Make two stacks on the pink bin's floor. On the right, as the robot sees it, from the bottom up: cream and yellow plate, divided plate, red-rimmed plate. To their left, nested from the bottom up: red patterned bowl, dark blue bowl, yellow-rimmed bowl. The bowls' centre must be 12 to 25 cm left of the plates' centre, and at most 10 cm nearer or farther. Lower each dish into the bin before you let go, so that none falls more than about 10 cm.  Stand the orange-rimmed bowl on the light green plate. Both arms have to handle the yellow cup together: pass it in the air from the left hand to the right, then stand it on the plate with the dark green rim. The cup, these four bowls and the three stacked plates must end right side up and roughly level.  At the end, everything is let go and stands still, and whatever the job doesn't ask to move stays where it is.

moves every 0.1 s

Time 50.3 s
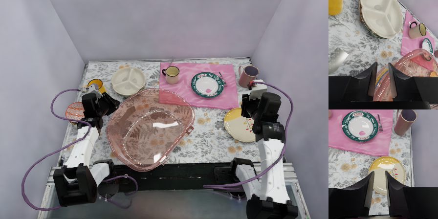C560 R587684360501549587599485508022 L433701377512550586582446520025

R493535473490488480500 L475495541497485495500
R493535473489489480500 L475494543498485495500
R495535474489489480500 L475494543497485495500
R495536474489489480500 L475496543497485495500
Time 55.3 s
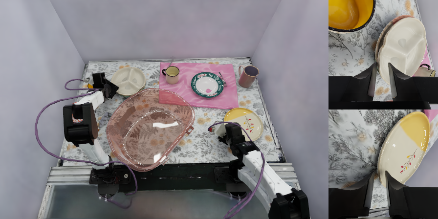C560 R588735342512576563553441561022 L423720412492568573557443560025

R499504503 L502520500496499499500
R498504499 L501518499496499499500
R498504498 L500517499496499500500
R498504497 L500517499496499500500
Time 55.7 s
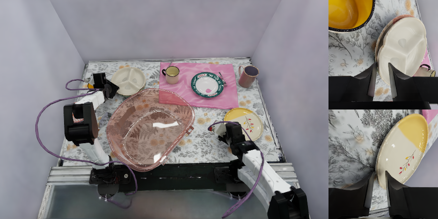C560 R588735343512576564553440561022 L423721412492568573556443560025

R498504497 L500517499496499500500
R498504497 L500515498496499500500
R498504497 L500510499
R498504497 L500504499
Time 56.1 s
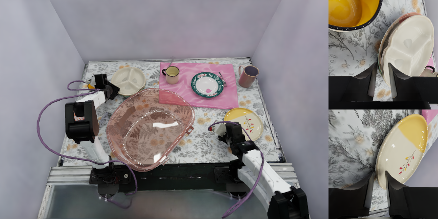C560 R588735343512576564553440561022 L423725412491570571556445562025

R499504497
R499504497
R499504497
R499504497
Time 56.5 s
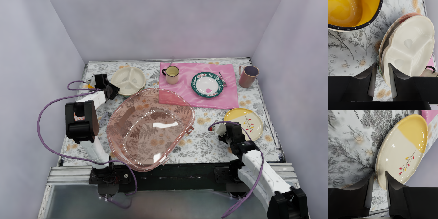C560 R587735343512576564553441560022 L423725412491570570556445562025

R499504496
R499504497499500501478 L500500499500501499475
R499503497499500501478 L500500499500501500475
R500501498499500500487 L500500499500501500485
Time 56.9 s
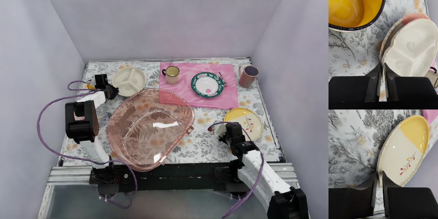C560 R587735343511576564553441561008 L423726412490571570556446563004

R500499497499501500492 L502497501
R500499497499501500492 L501496501
R500498497499501500492 L501496501
R501490497501501498492 L501485501502500498497
R501481497503501496492 L501473501503500497497
R502473497505501494492 L501463501504500496497
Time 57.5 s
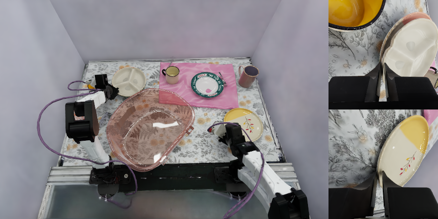C560 R587735342510576564551441562008 L423726411490571569556446563004

R503465499507502493492 L501452501505501495497
R504466504508504494492 L502453502506501496497
R506467508508505495493 L503454507509501496497
R506470511509506496493 L501457512511500497497
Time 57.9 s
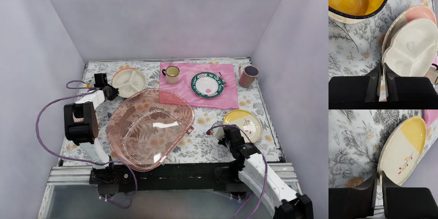C560 R586733339511576564548440564007 L424725408492576565556449566004

R507471512509506497494 L500457516512500497497
R506472512509505497494 L500457516512500498497
R506472513509505497494 L500457516512500497497
R506474513509505497494 L500459517513500498497
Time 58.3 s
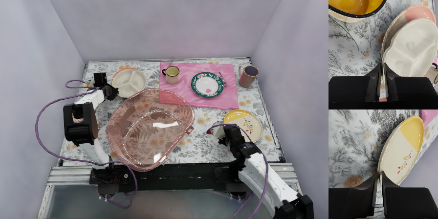C560 R586731339512576564549440563006 L424722407493575565555449566004

R506478512509504497494 L500463518513500498497
R505482512508503497494 L500473516511500498497
R505483512509502496494 L501486512507500499497
R504485512508502497494 L501498507503500499497
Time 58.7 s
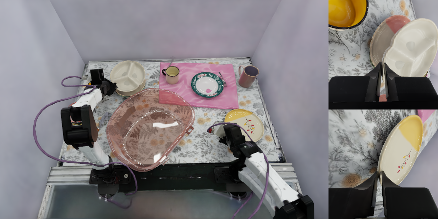C560 R587729340514575564550438561006 L424713411494569572555442560004

R503488510507501497494 L500503503
R501492508505500499494 L500505502
R500494507504500499494 L500505501
R499496505 L499505501
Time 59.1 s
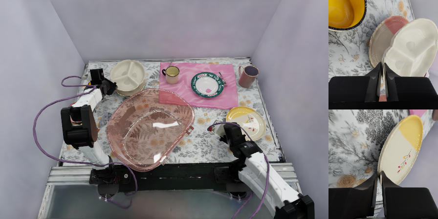C560 R588727341517572567550435557006 L424713412494568573554441559004

R499498503 L500505501
L500506500
L500506500
L500506500
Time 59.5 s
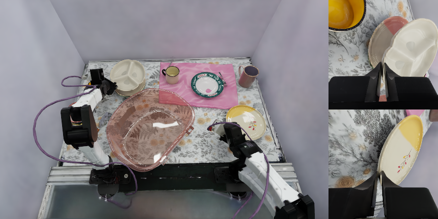C560 R587727342517571568549434556006 L424713412494568573554441559004

L500505500
L500505499
L500502499
hold
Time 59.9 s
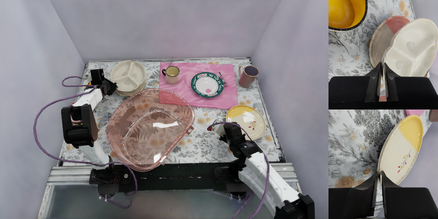C560 R587727342517571569549434557006 L424714412494568573554441560004

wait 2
R485486495500498501494
R470472492500496501494
R458458488501495501494
R460453485502498502494
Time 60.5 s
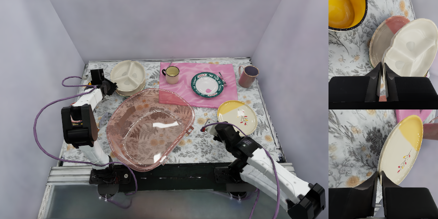C560 R573716342503569572543433561006 L424714412494568573554441560004

R471459480500504499494
R480464477499507496494
R483466478499508494494
R482464481500507493494
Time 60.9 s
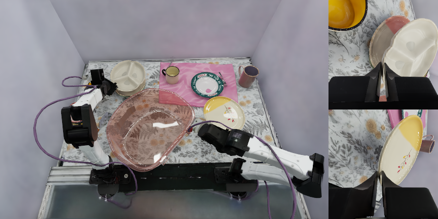C560 R555702338495569572542436564006 L424714412494568573554441560004

R486467486502506492494
R491471490502506491494
R496476493503505489494
R498478494503504488494
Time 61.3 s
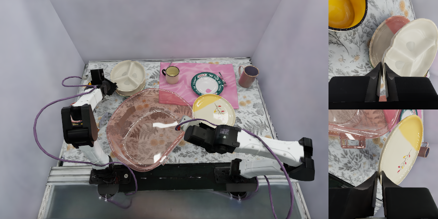C560 R541692335491569572544438565006 L424714412494568573554441560004

R496479496503503487494
R495479497503502487494
R493480498504501487494
R493482499504500486494
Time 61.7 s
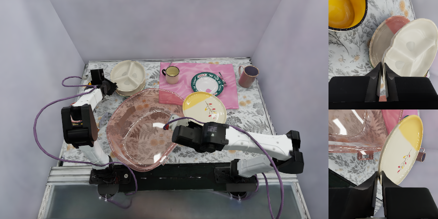C560 R529685333488568572542438566006 L424714412494568573554441560004

R492484499504500486494
R491485500504500486494
R490487500503499487494
R489489499503499487494
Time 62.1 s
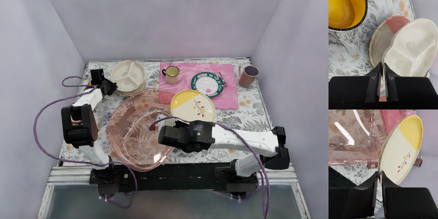C560 R517681332485568572539438568006 L424714412494568573554441560004

R488492499502498488494
R487495498502498488494
R486499498501497488494
R485502497500496488494
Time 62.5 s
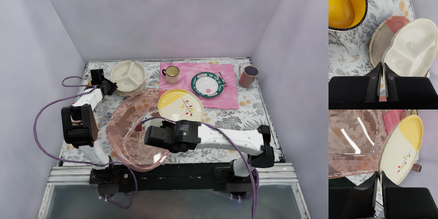C560 R504678331481568571538438569006 L424714412494569573554441560004

R484507496498495489494
R482510495497495490494
R481516495495495491494
R478519495494495492494
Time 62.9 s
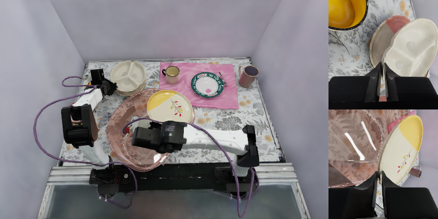C560 R492680331478569569535439571006 L424714412494569572554441560004

R478524496493496493494
R479527497492496494494
R483533500491498494494
R487536504490500494494
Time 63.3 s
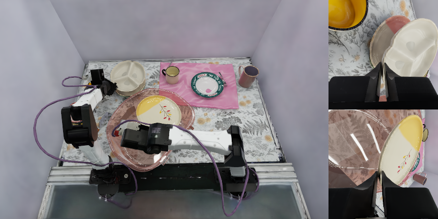C560 R481687329475573564532444576006 L424714412494569572554441560004

R493540509489503493494
R499542514489506493494
R506544517489509493494
R511545516489511493494
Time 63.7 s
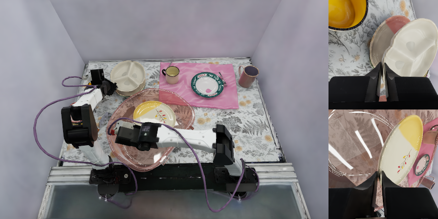C560 R475699333478578559534450579006 L424714412494569572554441560004

R515546513489512493494
R517548510488514493494
R520551506489513492494
R523554502490512492494
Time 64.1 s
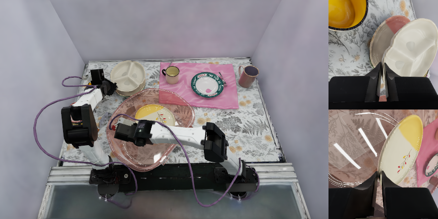C560 R473711337483582555542455579006 L424714412494569572554441560004

R523550496492508491494
R523544492493505491494
R521539491494503492494
R520536490495502492494
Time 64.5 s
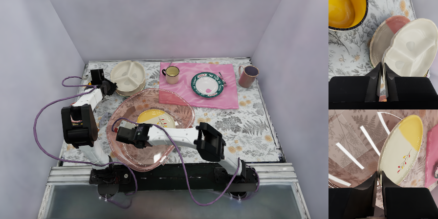C560 R473721337485583554544457579006 L424714412494569572554441560004

R521534491495502492494
R523529491495502491494
R524532489494501491494
R524533489493501490494
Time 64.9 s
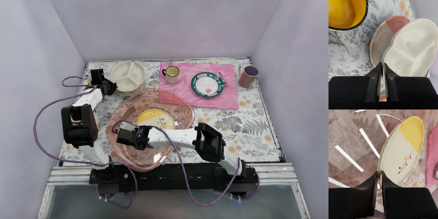C560 R472723337483581556544455578006 L424714412494569572554441560004

R525535488492501490494
R525534488491501490494
R525535488491501490494
R526536487491501489494
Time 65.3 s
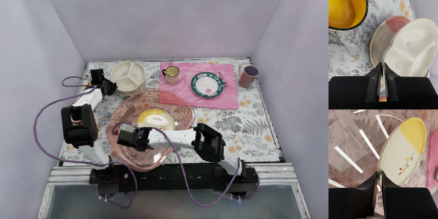C560 R472725338482580557543455578006 L424714412494569572554441560004

R526537487491501489494
R527535487491502489494
R528532487491502489494
R529529487490502489495
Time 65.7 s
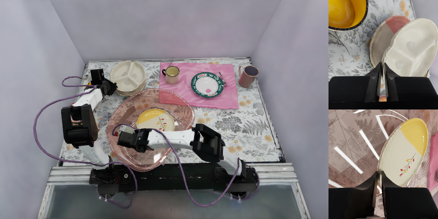C560 R471727337482580557543454578006 L424714412494569572554441560004

R529528487490503489494
R529528487490502489495
R529528487490502489495
R529526487491502489495
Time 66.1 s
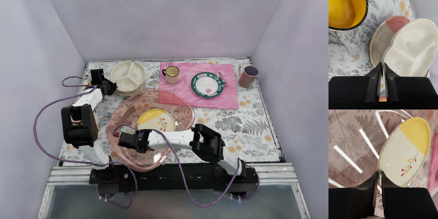C560 R473730337483581556542454578006 L424714412494569572554441560004

R525520488491502490495
R519516488492502492495
R514512489492502494495
R513511490493502495494
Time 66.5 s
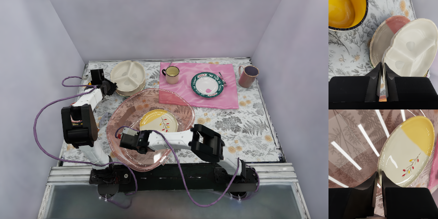C560 R475732336487583555540454579007 L424714412494569572554441560004

R511508492494502496494
R507505494496502498494
R503503497
hold
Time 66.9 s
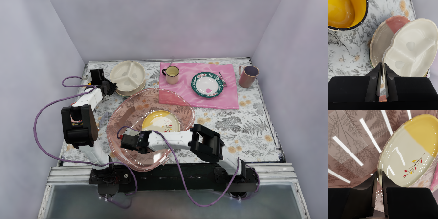C560 R478734334490585551541457580007 L424714412494569572554441560004

hold
hold
R499499501500499500517
R499499501500499500517
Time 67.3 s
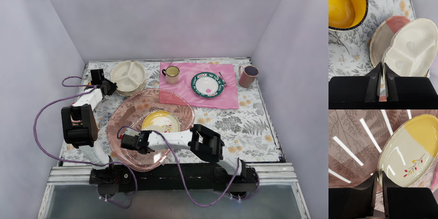C560 R478734333490586550541458581015 L424714412494569572554441560004

R498496500500499500516
R498492502503498499500
R496472497504500502500 L506483489500500499497
R493452491505501504500 L513466478499500498497
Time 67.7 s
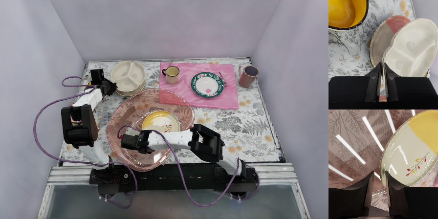C560 R479734332492588547542460581023 L424713411494569572554442561004

R503439499508504509500 L520452466499499497497
R509427511512505516500 L525444460499499496497
R517429521514505519500 L528452461499500496497
R521432528515505519500 L527466463497500496497
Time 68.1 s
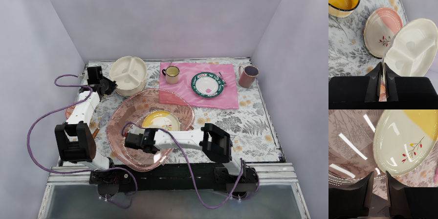C560 R486724329491588547548463579023 L430695400495566575553438558004

R510446529515504517500 L518485473495499497497
R509454534515504516500 L516494472494499498497
R511457535516504515500 L517495471494499499497
R518453537517504516500 L521493466496499500497
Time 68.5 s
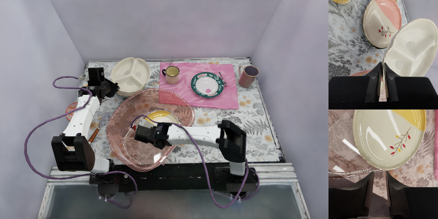C560 R495719333488587549555465575023 L436690391497568573553439559004

R519445540518504518500 L524491462
R519442540519503519500 L524497460497500500497
R518443539519503518500 L522508459495500500497
R520446538519503517500 L520520458493499501497
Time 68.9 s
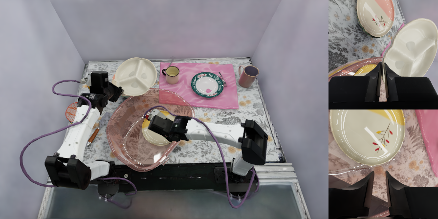C560 R505711340482582554565469570023 L445681380500564577554436554004

R521448537518503516500 L519526459492498502497
R523449536518504515500 L518528459492498502497
R524449535518504515500 L517526461494497503497
R524450535518503515500 L516527464495497503497
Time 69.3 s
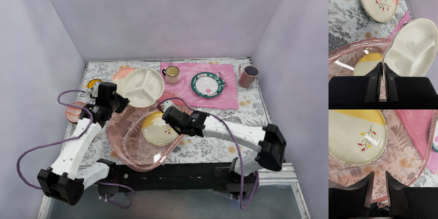C560 R515704346478578559572472563023 L453684366503566575556437553004

R526452534518503515500 L514529465495496504497
R527453535518503515500 L513534468494495504497
R528454534518503514500 L511537469494494505497
R531457534518503513500 L510541472494493505497
